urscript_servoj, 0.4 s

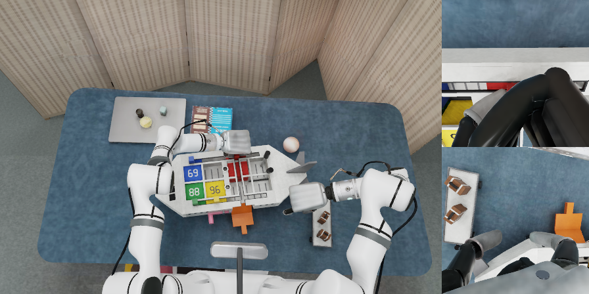R joints 71 -67 -45 -65 -123 98 11, 261 -199 199, -18 6 -98, -15 98 9, 34, tips 3 96 125, -7 127 147, -14 80 85, -30 80 74, -46 82 67. L joints -91 -95 36 -37 95 62 -36, 469 -2 150, -16 -4 -99, 15 -99 1, 17, tips 7 98 118, 27 115 142, 22 86 74, 40 82 70, 57 84 61. Camera -16 50 1337, 40 0 -92, 3 -100 1
servoj([1.2364, -1.1744, -0.7846, -1.1347, -2.1410, 1.7147, 0.1835]) # right
rq_move(165) # right
set_thumb([0.003, 0.096, 0.125]) # right
set_index([-0.007, 0.127, 0.147]) # right
set_middle([-0.014, 0.080, 0.085]) # right
set_ring([-0.030, 0.080, 0.074]) # right
set_little([-0.046, 0.082, 0.067]) # right
servoj([-1.5839, -1.6593, 0.6323, -0.6506, 1.6582, 1.0802, -0.6212]) # left
rq_move(208) # left
set_thumb([0.007, 0.098, 0.118]) # left
set_index([0.027, 0.115, 0.142]) # left
set_middle([0.022, 0.086, 0.074]) # left
set_ring([0.040, 0.082, 0.070]) # left
set_little([0.057, 0.084, 0.061]) # left

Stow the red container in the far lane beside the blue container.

rq_move(151) # right
set_thumb([0.003, 0.096, 0.124]) # right
set_index([-0.008, 0.127, 0.146]) # right
servoj([-1.5689, -1.6357, 0.6382, -0.6789, 1.6618, 1.0973, -0.5947]) # left
rq_move(255) # left
set_thumb([0.007, 0.098, 0.119]) # left
set_little([0.057, 0.084, 0.062]) # left
